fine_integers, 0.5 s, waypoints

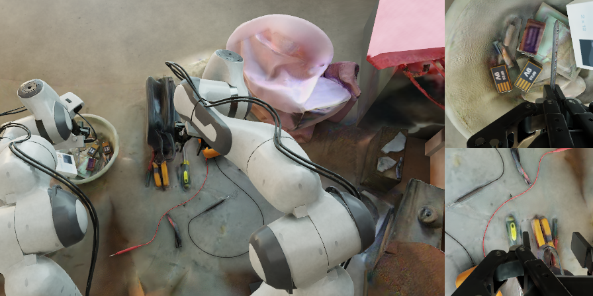R 451 -66 263, -27 40 -88, 23 91 34, 50. L 621 305 107, -2 -3 -100, 11 99 -3, 5. Camera -10 -74 1315, 39 -8 -92, -20 -98 0
45112,-6637,26255,-2559,-27555,-5475,4955,62089,30473,10748,-1698,-31187,518,526

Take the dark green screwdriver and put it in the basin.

45108,-6639,26247,-2560,-27554,-5474,4993,63314,30753,7416,-1822,-31390,117,14
